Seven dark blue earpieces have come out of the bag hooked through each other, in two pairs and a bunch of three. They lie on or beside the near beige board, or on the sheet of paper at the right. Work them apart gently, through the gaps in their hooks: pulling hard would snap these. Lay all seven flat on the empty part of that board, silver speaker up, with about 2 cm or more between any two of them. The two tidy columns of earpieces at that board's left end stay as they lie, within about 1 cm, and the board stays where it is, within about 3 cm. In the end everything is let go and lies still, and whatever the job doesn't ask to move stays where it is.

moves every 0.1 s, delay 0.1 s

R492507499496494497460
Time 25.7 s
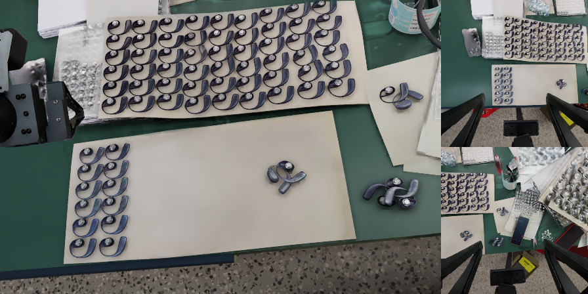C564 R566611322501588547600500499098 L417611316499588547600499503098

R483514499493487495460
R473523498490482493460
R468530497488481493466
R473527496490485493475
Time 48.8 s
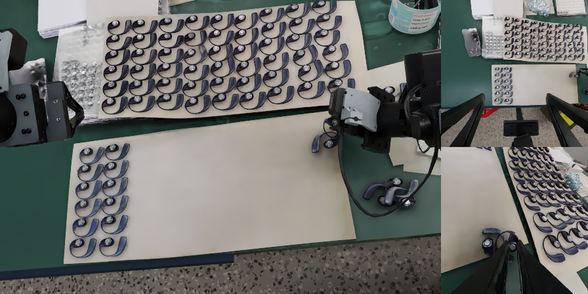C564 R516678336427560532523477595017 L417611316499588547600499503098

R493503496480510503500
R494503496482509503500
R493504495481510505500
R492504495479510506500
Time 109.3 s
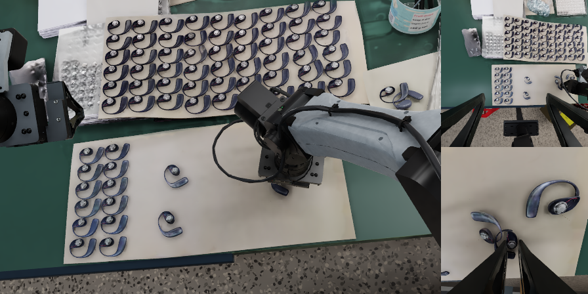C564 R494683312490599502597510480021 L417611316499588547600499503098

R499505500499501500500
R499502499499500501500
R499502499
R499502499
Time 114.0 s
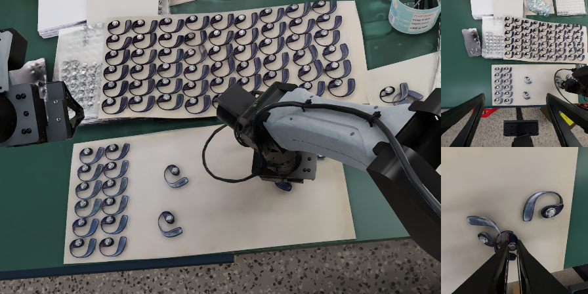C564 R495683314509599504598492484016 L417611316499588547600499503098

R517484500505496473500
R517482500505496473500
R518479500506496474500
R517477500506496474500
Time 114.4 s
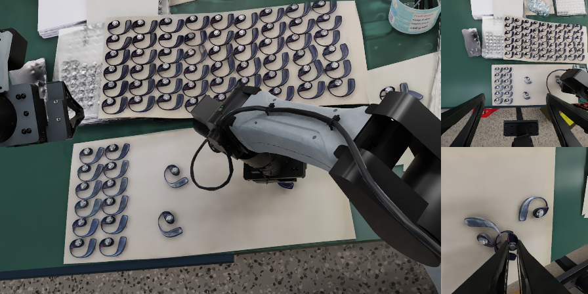C564 R496681314531595509595470489016 L417611316499588547600499503098

R517477501507496474500
R515477503508496475500
R513478504512495478500
R510477504516494482500
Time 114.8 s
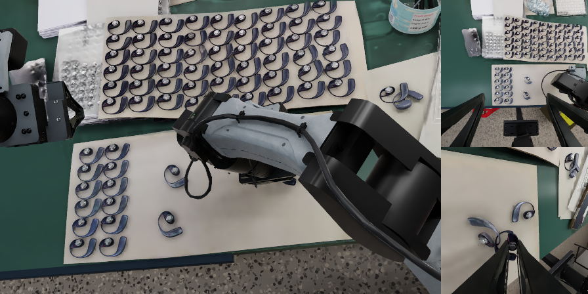C564 R498678315550585517586450491016 L417611316499588547600499503098

R503476504521492490500
R497477505525491496500
R496478504526490499500
R492473506528489503500
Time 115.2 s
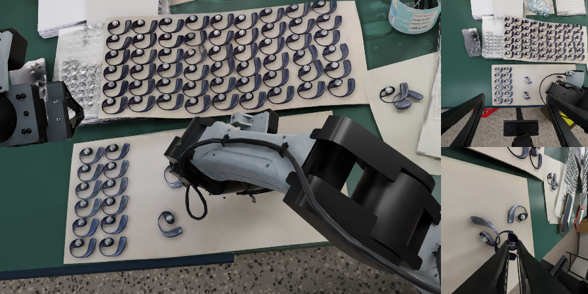C564 R498677314556576532582443492016 L417611316499588547600499503098

R489470508529488505500
R489471508529488506500
R488473508528488505500
R488473507527488505500
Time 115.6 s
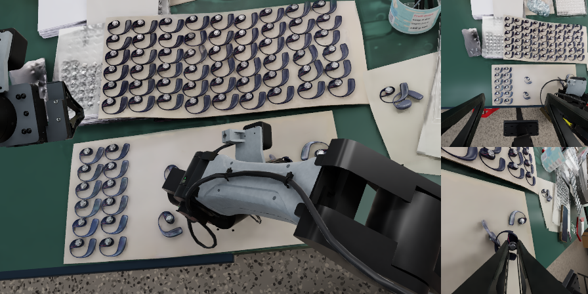C564 R497674314550568554584446492016 L417611316499588547600499503098

R487473507527488507500
R487472506528488508500
R485470505528488509500
R483470505529487510500
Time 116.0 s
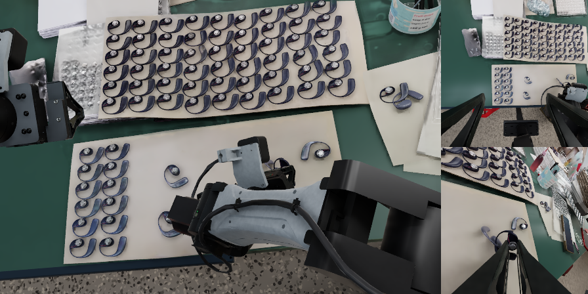C564 R494673313539555574586450492016 L417611316499588547600499503098

R483470505529488511500
R483470504529488512500
R480468504529489515500
R479466503529490517500
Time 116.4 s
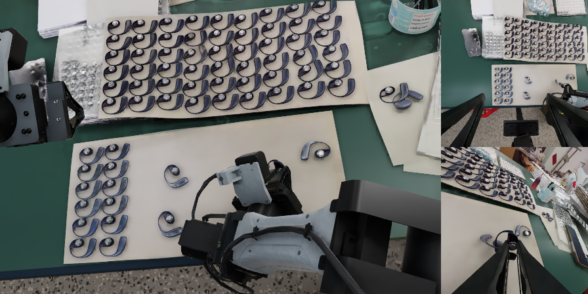C564 R492672313525539588590457494016 L417611316499588547600499503098

R478466502529490519500
R479467501528491521500
R484470500524492517500
R487469500521494514500
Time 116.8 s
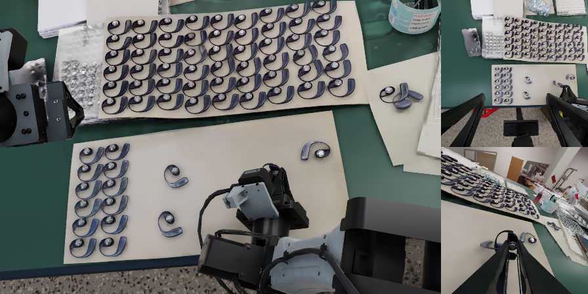C564 R490671313512525596593464498016 L417611316499588547600499503098

R492472498518495510500
R496478497515496507500
R497478498511498507500
R495477499508500509500
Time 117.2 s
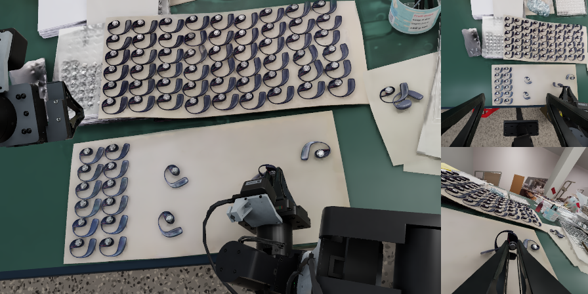C564 R489670313503511599594465501016 L417611316499588547600499503098

R495477499505501509500
R497483499504501507500
R498487499503501506500
R499488498502501506500
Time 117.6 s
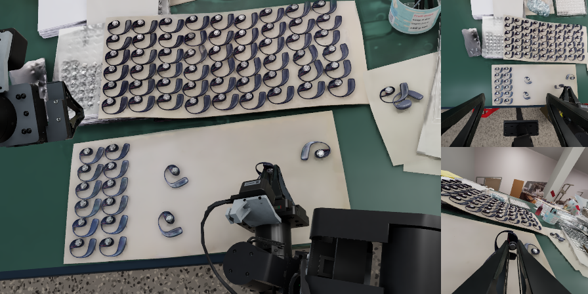C564 R488666313503508600595468500016 L417611316499588547600499503098

R499492498502501505500
R500494499501501504500
R500494500501501503500
R500496500
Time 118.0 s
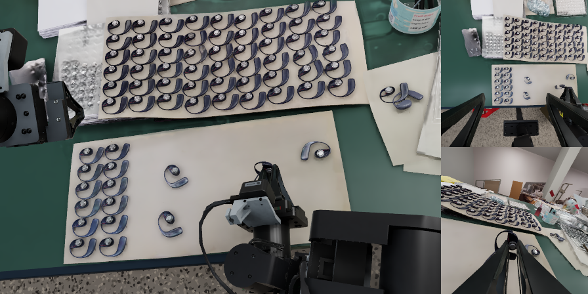C564 R488665312503507600596471499016 L417611316499588547600499503098

R499497500
R499497500
R499498500
hold
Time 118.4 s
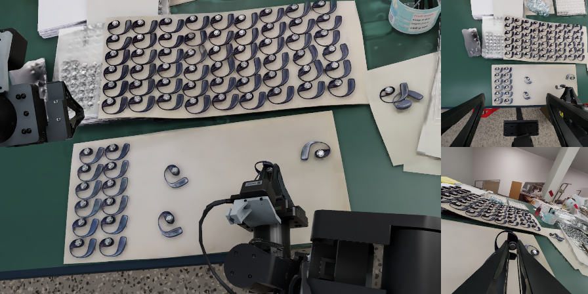C564 R488664312504506600596472498016 L417611316499588547600499503098

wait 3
R498498502500499501500
R497495503500499503500
R496493504500499504500
R495491505500499505500
R495493506500499505500
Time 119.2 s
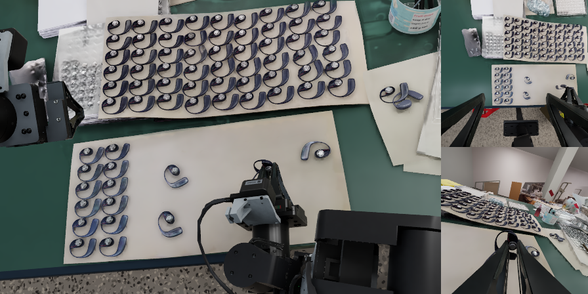C564 R487662313503506600597475498016 L417611316499588547600499503098

R496499507498500502500
R496504508496501499500
R496507509495502496500
R497510509494502495500
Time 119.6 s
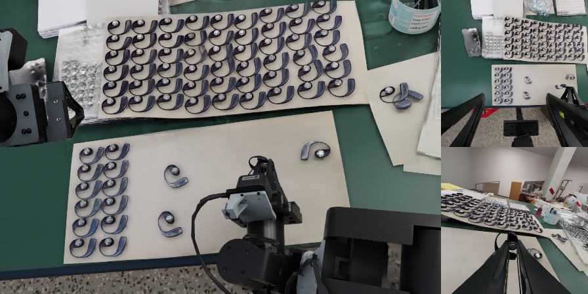C564 R486660314504507600597478498016 L417611316499588547600499503098

R499514509493502493500
R501516509493502493500
R502515508494502494500
R502515508494502495500
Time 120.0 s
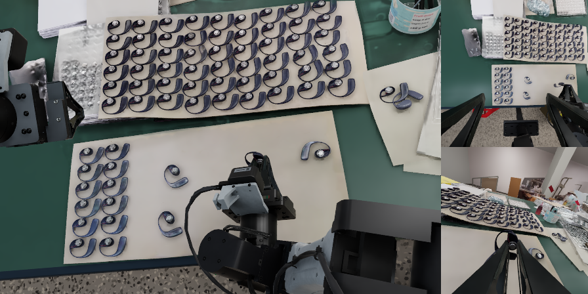C564 R484662316507511599597474496016 L417611316499588547600499503098

R502515507494502495500
R501515508494503496500
R502516508494503495500
R503516507495502495500
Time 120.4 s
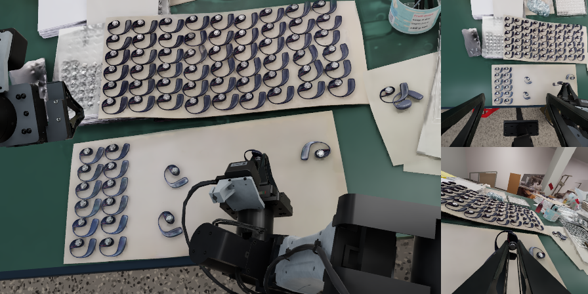C564 R483664317509515598596473495016 L417611316499588547600499503098

R503517507495502495500
R503518508494503495500
R500517509494504495500
R501518510493504495500
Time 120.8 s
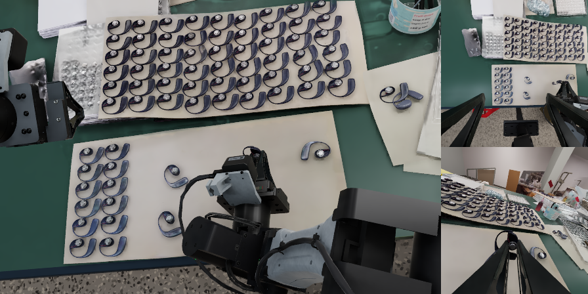C564 R483664319512518598596472494016 L417611316499588547600499503098

R504520508493504494500
R505521508493504494500
R505521508493504494500
R504520509493504494500
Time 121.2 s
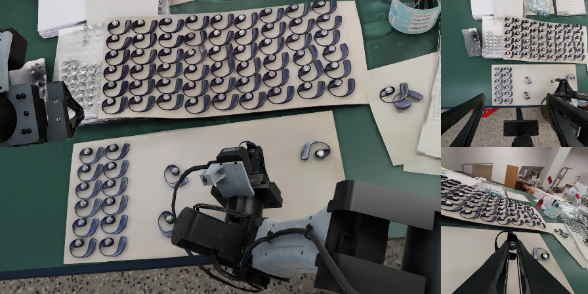C564 R481665322515522596596472491016 L417611316499588547600499503098

R504520509493504494500
R504519508493504494500
R505520507493504494500
R505520507493504494500
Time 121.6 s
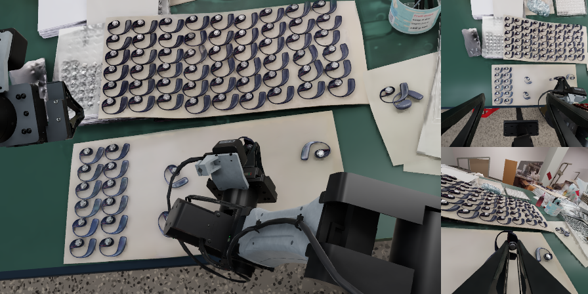C564 R480666324518525595595472489016 L417611316499588547600499503098

R505520508493504494500
R505520508492504494500
R505519507493504494500
R505519507493504494500
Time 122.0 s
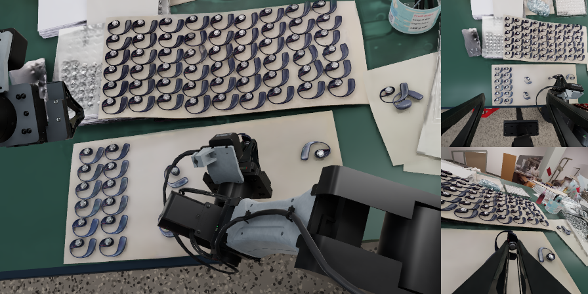C564 R479667326521529593595471488016 L417611316499588547600499503098

R506520507493504494500
R506520508492505494500
R506520509492505494500
R506520507493505494500
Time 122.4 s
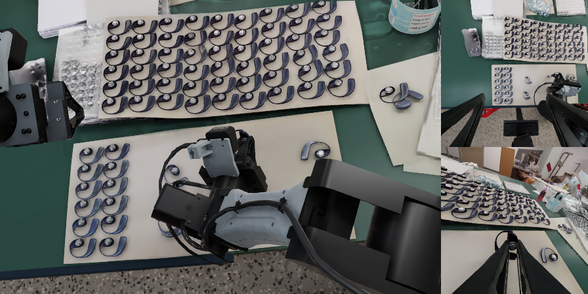C564 R477669329524533591595471485016 L417611316499588547600499503098

R507520506493504493500
R507521506492504493500
R507521507492504493500
R507520508492505493500
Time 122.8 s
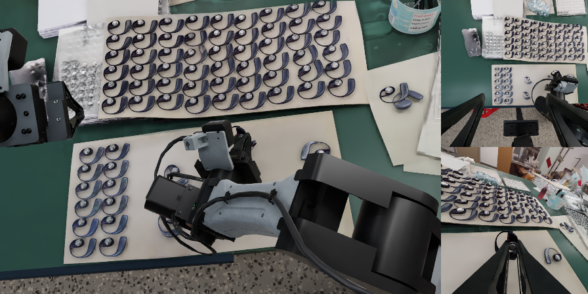C564 R476670330526536590594471484016 L417611316499588547600499503098

R508520506493505493500
R508520506493504493500
R508520506493504494500
R507520507492505494500
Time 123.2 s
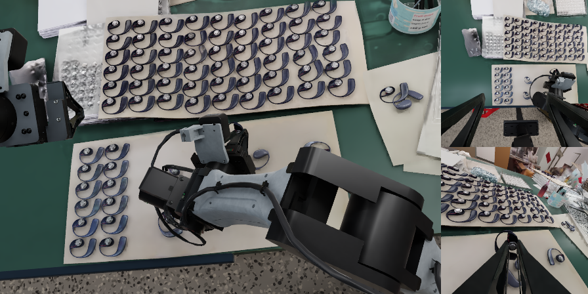C564 R475671333529539587594470482016 L417611316499588547600499503098

R506520508492505494500
R507520507492505494500
R511520503493504493500
R512519501494503493500
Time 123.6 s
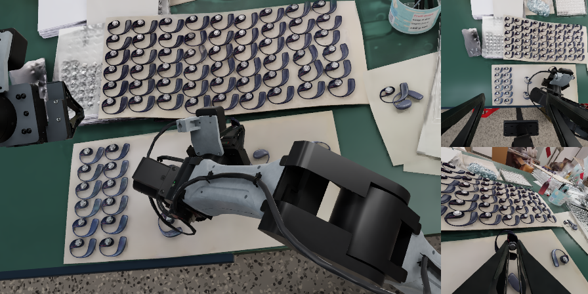C564 R474671335532542585593470480016 L417611316499588547600499503098

R512518500495502493500
R510517500496501494500
R510517500496501494500
R510517500496501494500
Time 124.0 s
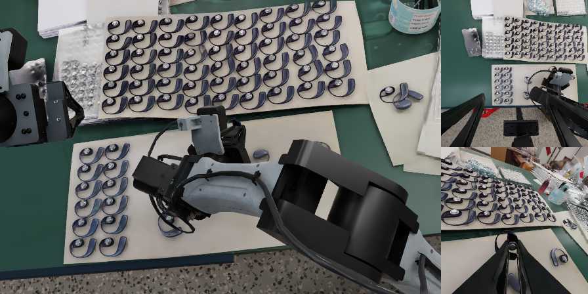C564 R474672335533543584593469479016 L417611316499588547600499503098

R509515500497501494500
R507511500497501495500
R504505499499500497500
hold
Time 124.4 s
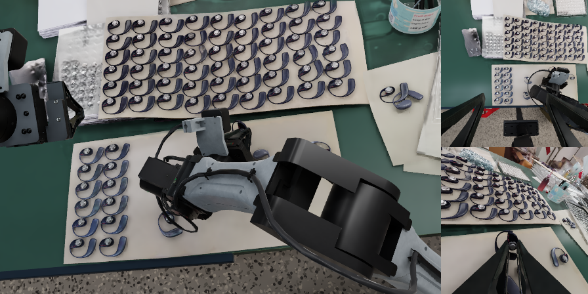C564 R476676335536544582591464480016 L417611316499588547600499503098

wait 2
R500494500500500500500
R500490500499500500500
R498483500490499501500
R495477500483497502500
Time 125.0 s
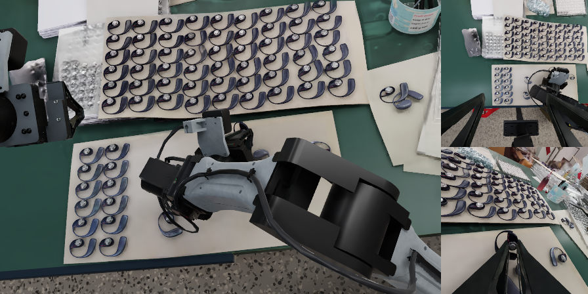C564 R477677335537546581590462481016 L417611316499588547600499503098

R485475502477496504500
R478476501474495504500
R473484499472493505500
R474499495471492502500
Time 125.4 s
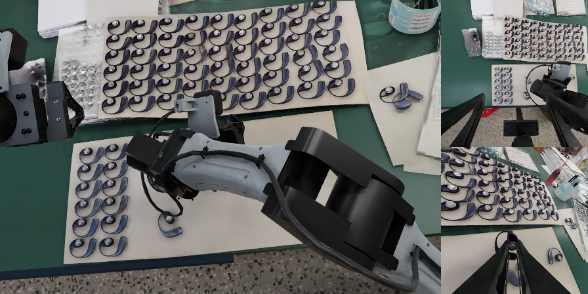C564 R470669338530564571594466490016 L417611316499588547600499503098

R479519491468490499500
R482531490467489497500
R486531489468489499500
R487525490471490501500
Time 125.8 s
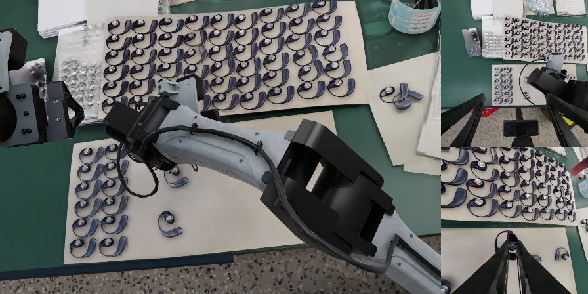C564 R463673338525580555594467505016 L417611316499588547600499503098

R489518491477491502500
R491515491479492502500
R494514490481492502500
R495513492483492502500
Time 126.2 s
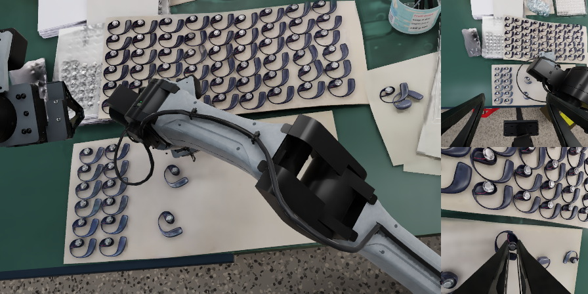C564 R460679337520590538594472517016 L417611316499588547600499503098

R497513493484493502500
R496509494488494502500
R496508495490495502500
R497508494491495502500
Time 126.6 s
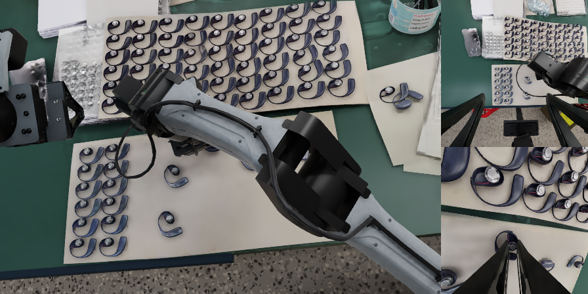C564 R460682336517595526594477525016 L417611316499588547600499503098

R496508496492496503500
R497506497494497502500
R497505498496497502500
R497504498497497501500
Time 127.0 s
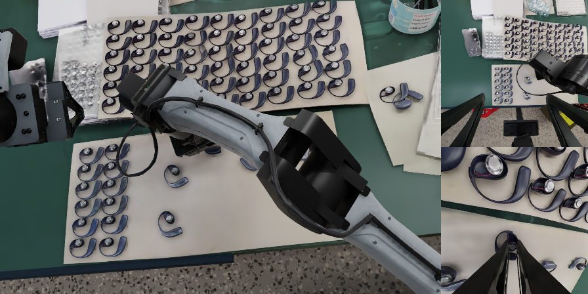C564 R460683335515596522594479528016 L417611316499588547600499503098

R497504498497498501500
R498504498498498501500
R497504498498498501500
R498504497
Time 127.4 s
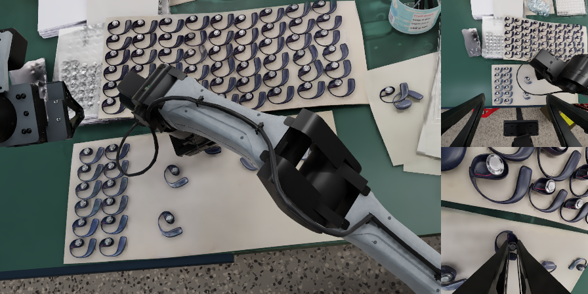C564 R460683335514597521594480529016 L417611316499588547600499503098

R498504498
R498504498498499500514 L500500500500500500460
R499504498499500500508 L500500500500500500460
R499502499 L500500500500500500460
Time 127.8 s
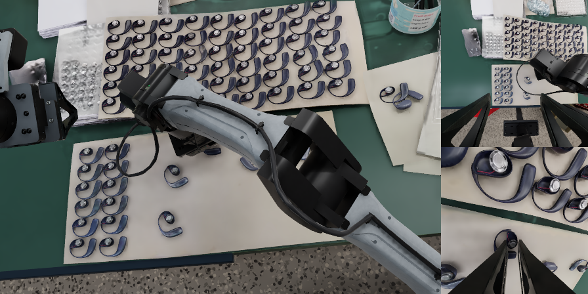C564 R460684335514597520593481530023 L417611316499588547600499503069

L500500500500500500464
L500500500500500500474
L500500500500500500492
hold
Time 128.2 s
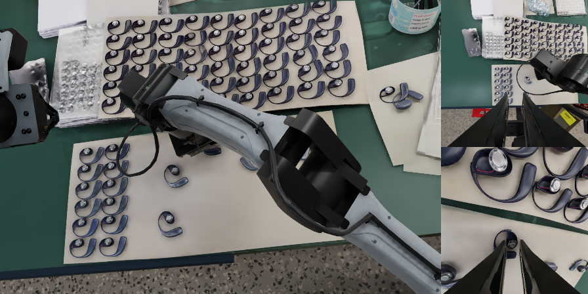C564 R460684335513597520593481530024 L417611316499588547600499503024

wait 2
R500494501
R500487501
R500478501500500500500 L505505501498507505500
R502471500500499500500 L510509501497513510500
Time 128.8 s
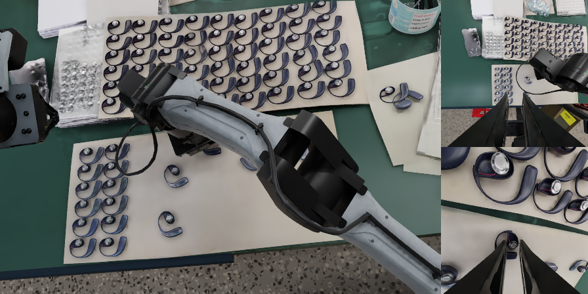C564 R459683336513597520593481530024 L418611316499588547600499503024

R514463500498491498500 L516517502495518515500
R526461501495484495500 L519522502495521517500
R539465502494479494500 L519522503496520518500
R545460508495477497500 L518520504497520518500
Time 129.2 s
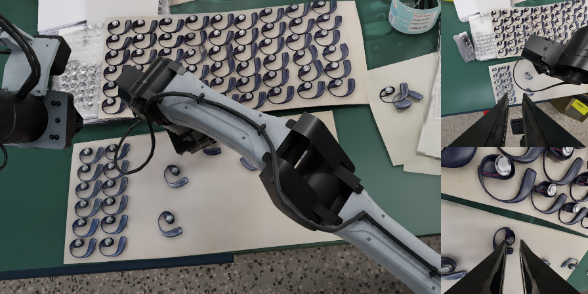C564 R463682335517597515589478541024 L426618316498592540598510480024

R535458509498481500500 L511513504499514515500
R526460515500479504500 L511514504499514514500
R526467514500477504500 L513516505498515515500
R523473507499479502500 L512515504498513512500
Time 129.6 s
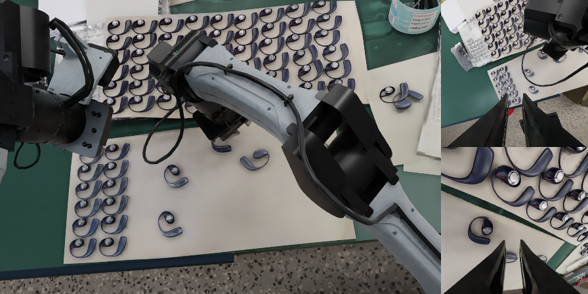C564 R476678338519598511581478554024 L432623317494592538591520465024

R526471509499478503500 L514517505497514513500
R529469513500477504500 L515520506496515514500
R526470510500480504500 L511519506496512512500
R528468512501479504500 L514522506495514512500
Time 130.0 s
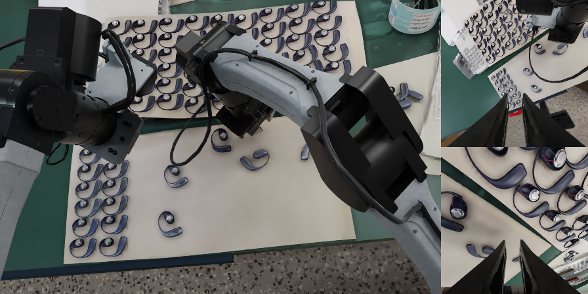C564 R487678339520598507569481570024 L438628317490593536582528450024

R530470512500477504500 L515522506495515513500
R525472507500480503500 L512519505496513512500
R528472508500479503500 L516521505494515512500
R531472510499477503500 L516522505494516513500
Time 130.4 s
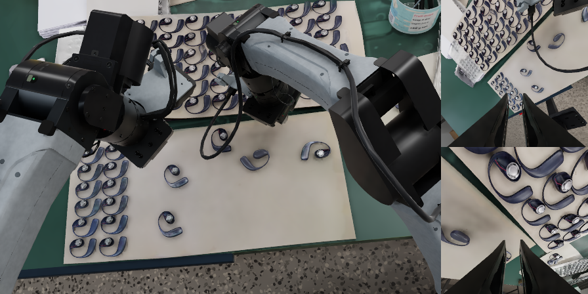C564 R497676342518598506557484581024 L445634318487593533570533436024

R527473507500480502500 L512519504495513512500
R530472509500479502500 L515522503494515512500
R533473508499476502500 L516523504493516513500
R527474505499479502500 L513520503494514511500
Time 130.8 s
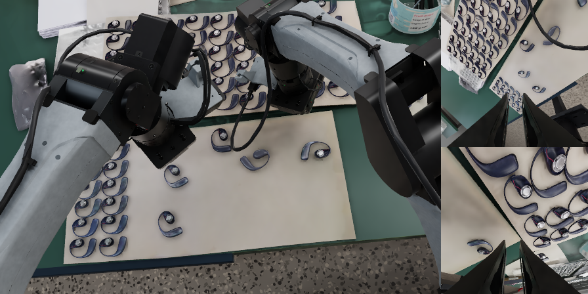C564 R509675345519598504540489591024 L451640320482594530554535424024

R530473506499478503500 L516523503493515512500
R534474507498477503500 L516522503493516512500
R527475504499479503500 L512519503494514511500
R531474505499478502500 L515521503493516511500
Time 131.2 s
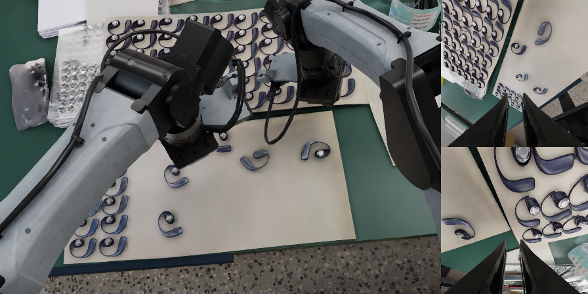C564 R518675348518598502526494596024 L457647320479594527540533415024

R533474505498476502500 L516520504493517511500
R526475503499479502500 L514516504494515510500
R530475503498478502500 L518517505493516510500
R535474503497477502500 L519516506493518510500
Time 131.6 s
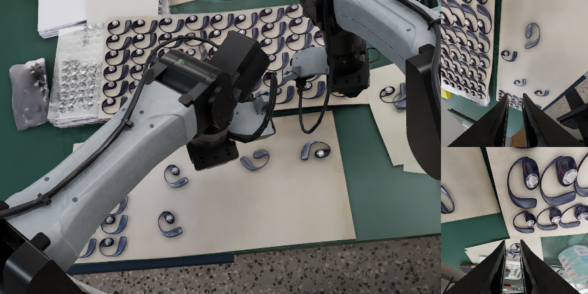C564 R529674351518598500509498600024 L463654321475594523523529407024

R528474501498479502500 L516513506494515509500
R530474501497478502500 L517517504492517510500
R530474502497475502500 L519519504490519511500
R522480501497477502500 L523522505489521512500
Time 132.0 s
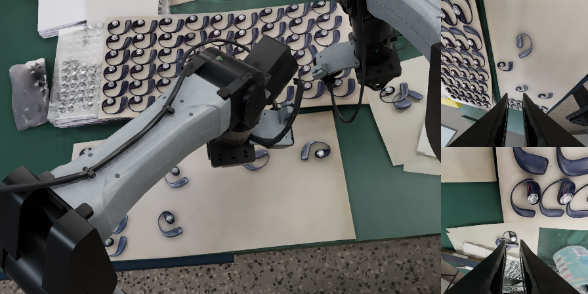C564 R540674353517598498492504600024 L470659322472594521506523403024

R513486499498481502500 L522523502488521512500
R505490497499486502500 L514518499490517511500
R501490496500490502500 L508513498490516510500
R499490495500493502500 L505509498491514510500
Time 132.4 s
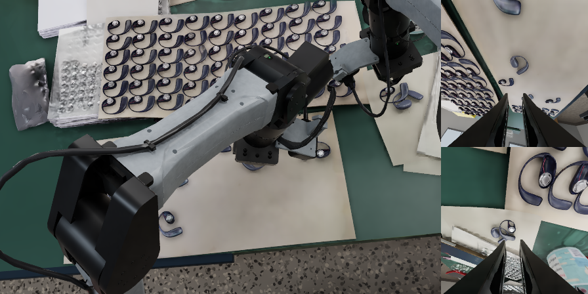C564 R545674354517599498476506597024 L479667324469593518485514402024

R499489495500496502500 L504509498491513510500
R499488495501497502500 L503509496491512509500
R499488495 L500507495492510509500
R499488495 L497507495493508508500
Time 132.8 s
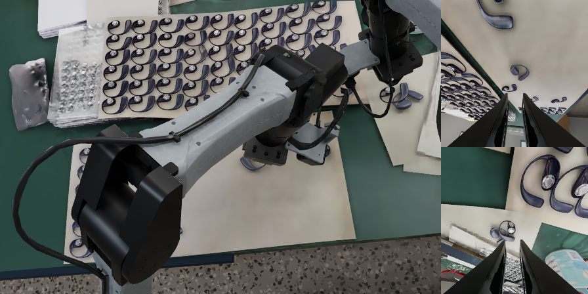C564 R545674354516599497474507596024 L483670325467593517474508404024

R499486496 L496508495493507507500
R499485498 L494510495493506507500
R500488498 L495510495494506507500
R500494498 L495507495495505506500
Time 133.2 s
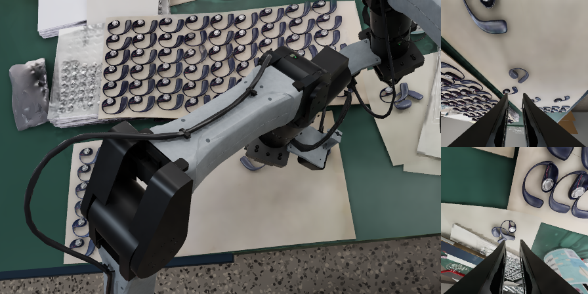C564 R544672354515599499472505596024 L483672325466593515470505405024

R501500497 L495505496496504505500
R501503497 L495503496497503505500
R501503498 L495503496497502505500
R500503499 L495503496497502505500
